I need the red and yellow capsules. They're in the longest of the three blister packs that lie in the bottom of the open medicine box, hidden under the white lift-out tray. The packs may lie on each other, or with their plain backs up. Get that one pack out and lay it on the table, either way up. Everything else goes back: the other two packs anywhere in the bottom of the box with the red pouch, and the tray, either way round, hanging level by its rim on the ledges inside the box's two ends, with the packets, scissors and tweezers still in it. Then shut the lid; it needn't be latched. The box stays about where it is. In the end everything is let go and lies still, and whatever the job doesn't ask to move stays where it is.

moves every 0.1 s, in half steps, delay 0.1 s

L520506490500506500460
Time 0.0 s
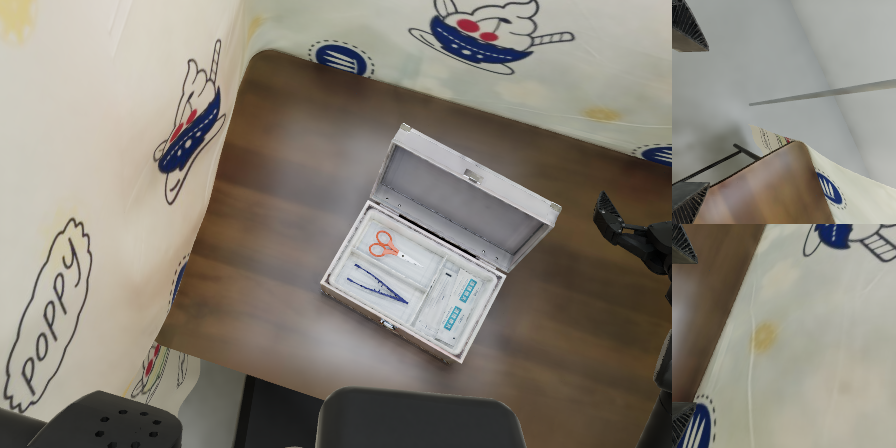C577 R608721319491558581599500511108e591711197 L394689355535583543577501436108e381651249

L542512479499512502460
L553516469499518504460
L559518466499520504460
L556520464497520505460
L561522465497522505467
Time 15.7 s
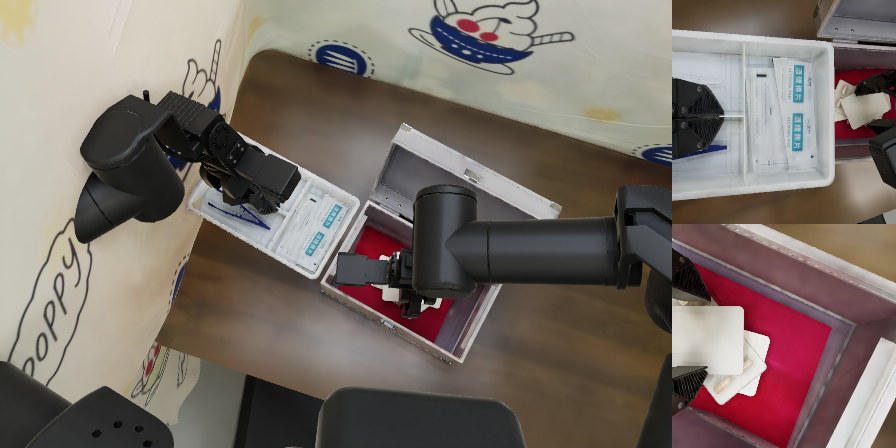C577 R528767285500600500508500600058e588657271 L471735311530594483450500413002e391665262

R500500500500500500491
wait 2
R503490497500502500490
R509480495500506500490
R519484488500516500490
R528492483500522500490
R538500472498528501490e540506480
R543500468500534500490e547500475
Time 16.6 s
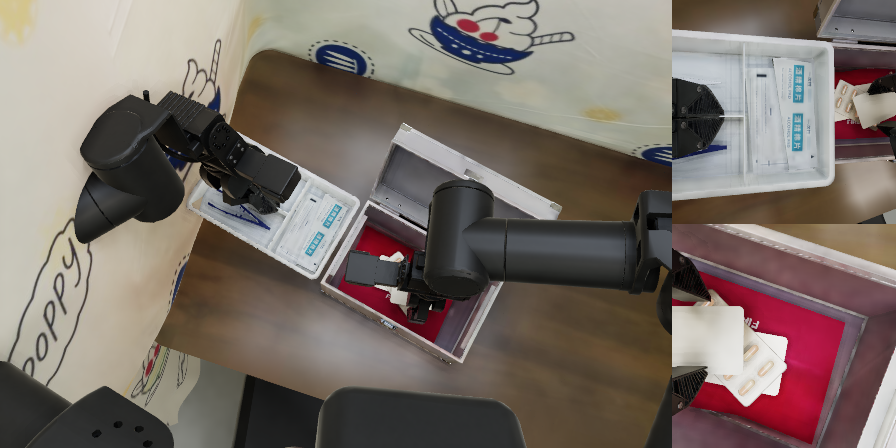C577 R532764281500600500520500598058e593658268 L471735311530594483450500413002e391665262

R546500472500532500490
R539502476500528500490
R529502479500520500490
R521504481498516501490
R518504484498514501490
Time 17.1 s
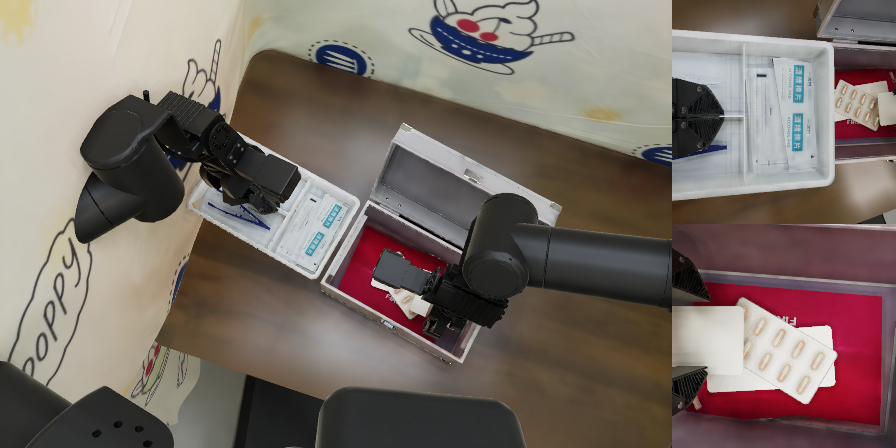C577 R541764276500600501543500590058e603659263 L471735311530594483450500413002e391665262

R517504487500512500490
R510508491500506500490
R505514494
R501516498
R501516498
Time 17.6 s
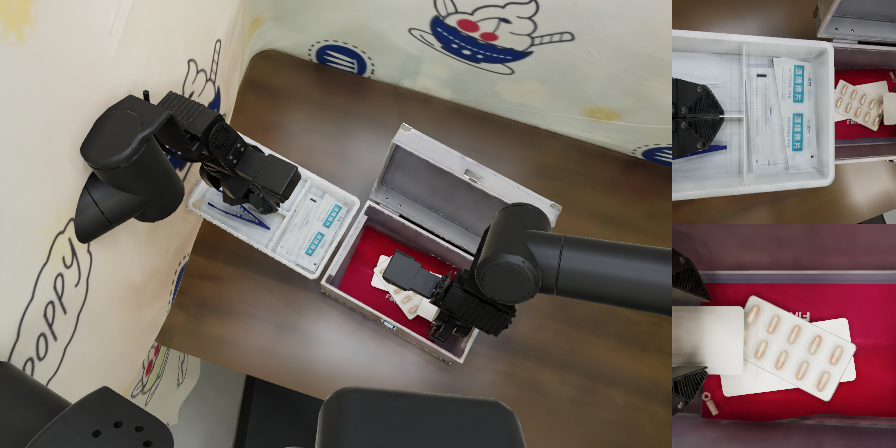C577 R544766274500600501549500587058e606660260 L471735311530594483450500413002e391665262

R501514496
R501510496
R501506498
R501504498
R501504496
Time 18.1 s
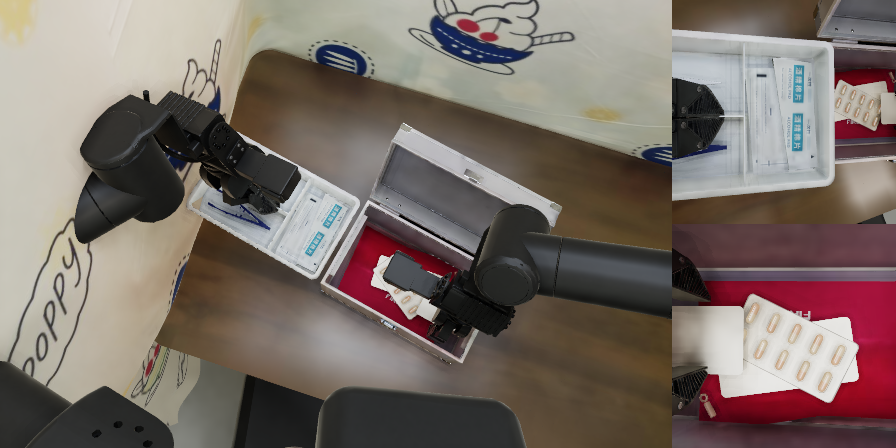C577 R544768274500600501549500587058e605661260 L471735311530594483450500413002e391665262

R501504496
R501504496
R501504496
R501504496
R501504496498502499515
R501504496498502499515
R501504498500500500512
R500502500500500500505
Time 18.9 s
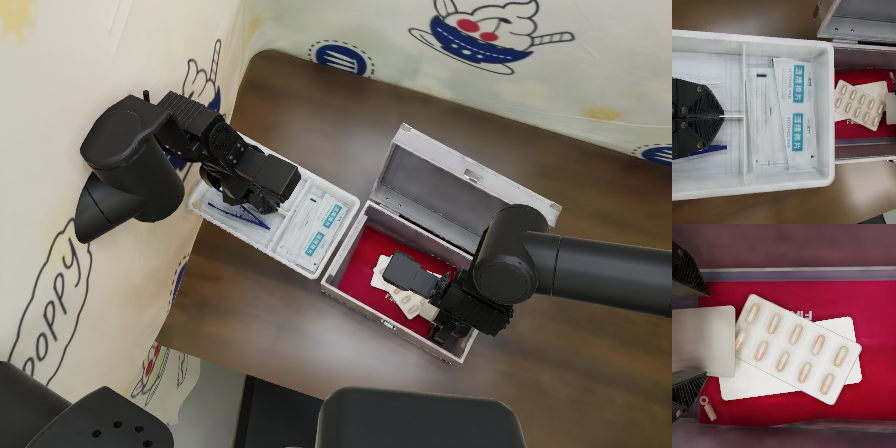C577 R544768274500600500549500587068e605661260 L471735311530594483450500413002e391665262

hold
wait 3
R498488501500502500500
R495474504500506500500
R482478518502514499500
R471490530502520501500
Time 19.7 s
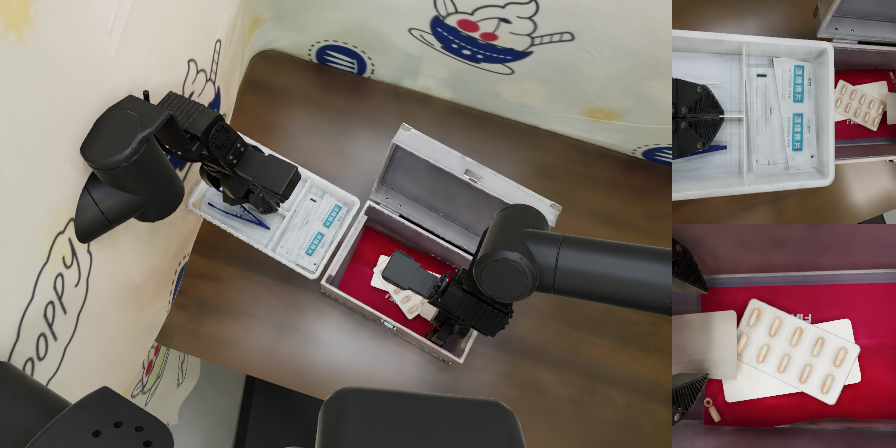C577 R543766273500600499552501585071e604661261 L471735311530594483450500413002e391665262

R460498533502528501500
R457498536502532499500
R455500532500530500500
R461500530502526499500
R471500523502520499500
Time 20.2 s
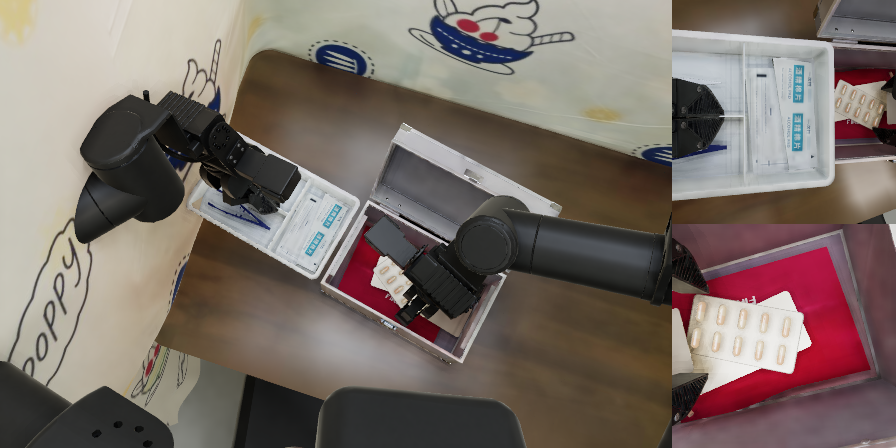C577 R533765281500600500572500570071e598662265 L471735311530594483450500413002e391665262

R476502518500516500500
R480502516500514500500
R483502513501512502500e491516498
R488500510501508502500e497514497
R493506504
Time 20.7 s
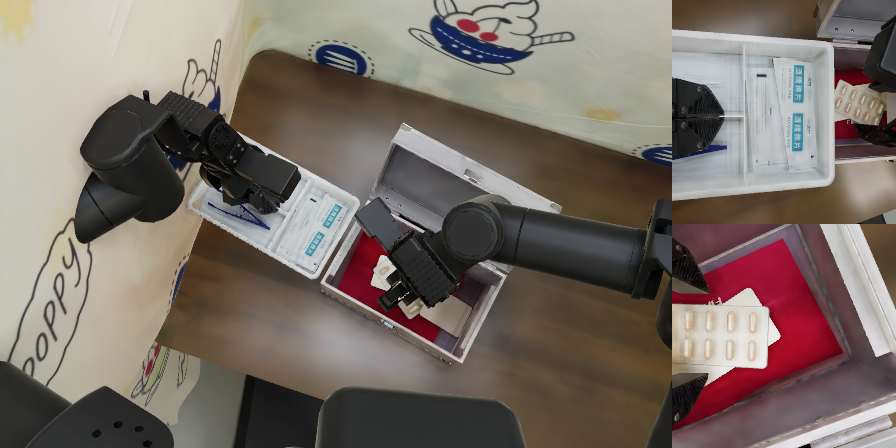C577 R528766284500600500580500560071e594664266 L471735311530594483450500413002e391665262

R497512505
R497514503502502499500
R496514501
R498512501
R501506502
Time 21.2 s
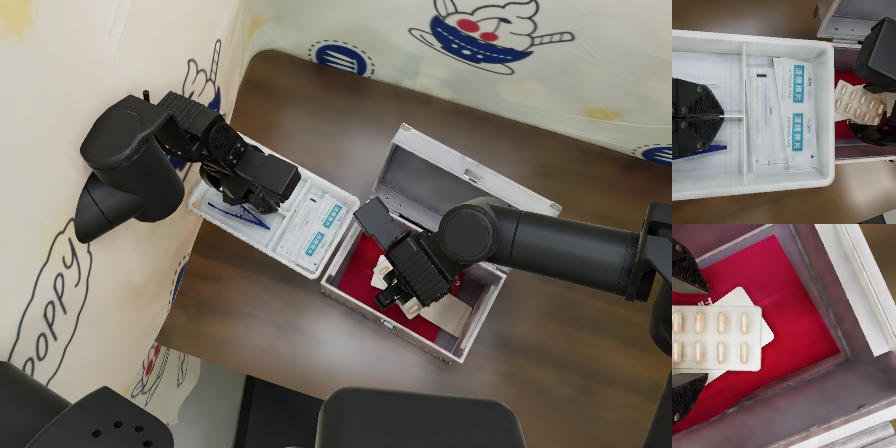C577 R527768285500600500581500558071e593666266 L471735311530594483450500413002e391665262

hold
hold
hold
R501500502500502500477
R500500500500502500477
R500500500500500500482
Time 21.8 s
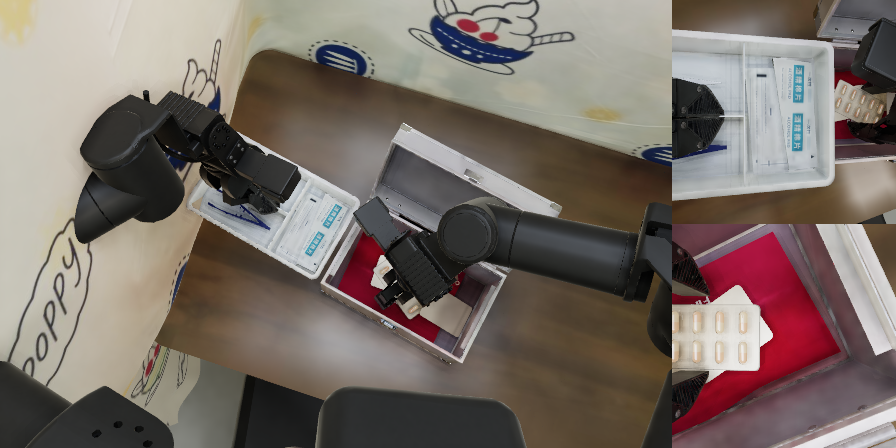C577 R527769285500600500582500558062e593667266 L471735311530594483450500413002e391665262

R500500500500500500492
R500500500500500500493
R500500500500500500493
R500500500500500500493
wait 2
R493498504500492500490
R483498507500486500490
R472496512500478500490
